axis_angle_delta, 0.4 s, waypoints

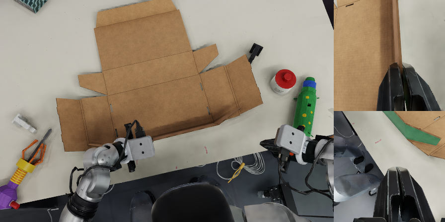R 162 -228 130, 43 61 -67, 82 -57 0, 0. L 248 43 61, 20 -71 -67, -96 -1 -28, 2. Camera 76 37 933, 27 -6 -96, -23 -97 0

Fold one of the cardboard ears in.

right position: 0.1 0.0 0.1; rotation: 0.87 0.43 0.24 0.3
left position: -4.3 0.0 0.4; rotation: -0.03 1.00 0.07 13.4; gripper: 0.0
